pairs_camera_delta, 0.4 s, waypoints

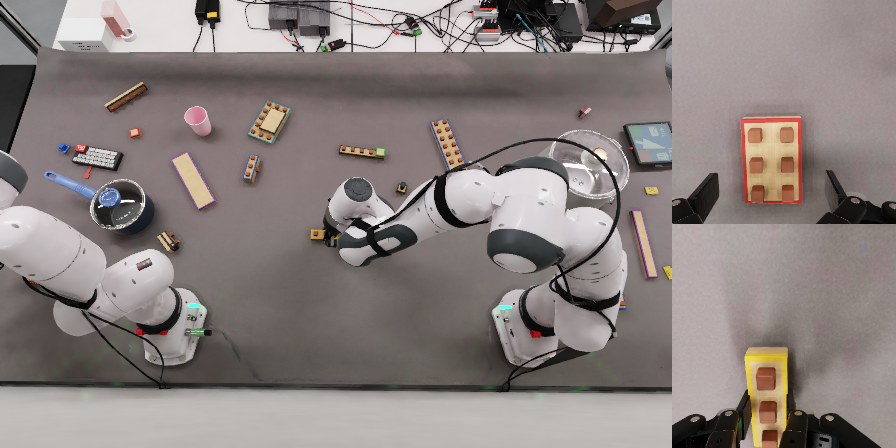R -32 33 1260, -25 33 91, -2 94 -35, 31. L -935 122 1194, 1 35 94, 98 18 -8, 89. Camera 1214, -1 -34 -94

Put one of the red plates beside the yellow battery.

R: position x=-1 y=+1 z=+0 rotation rx=+0.0 ry=-0.2 rz=+0.2 grip=+12 | L: position x=+0 y=+16 z=+29 rotation rx=-1.2 ry=+0.6 rz=+0.1
